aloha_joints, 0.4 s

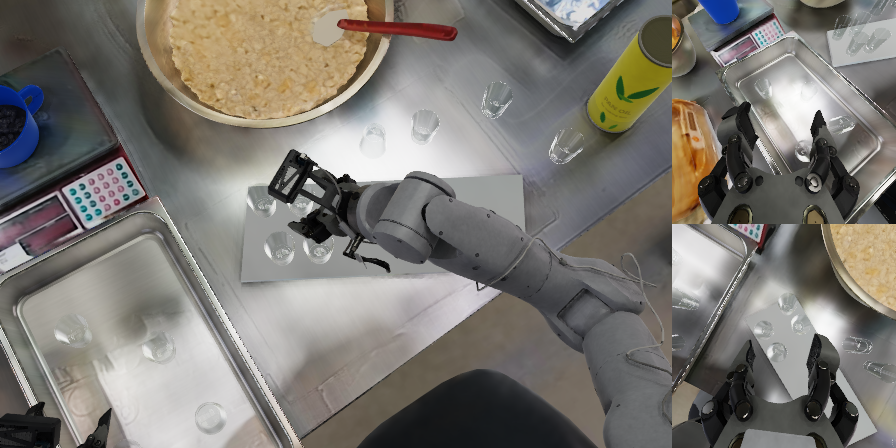R joints -43 -62 55 -106 -49 12 77, 524 -88 189, 59 36 -72, 52 -85 0, 76. L joints 93 -62 -122 -121 33 -41 -66, 414 338 214, 74 -45 -51, -56 -82 -9, 77. Camera 194 53 1194, 27 -16 -95, -51 -86 0
[1.623, -1.087, -2.124, -2.107, 0.576, -0.712, -1.145, 0.63, -0.744, -1.090, 0.955, -1.848, -0.862, 0.209, 1.339, 0.63]

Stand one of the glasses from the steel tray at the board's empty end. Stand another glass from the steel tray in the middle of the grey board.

[1.663, -1.001, -2.100, -2.081, 0.534, -0.747, -1.154, 0.63, -0.659, -1.196, 0.810, -1.760, -0.874, 0.253, 1.348, 0.63]
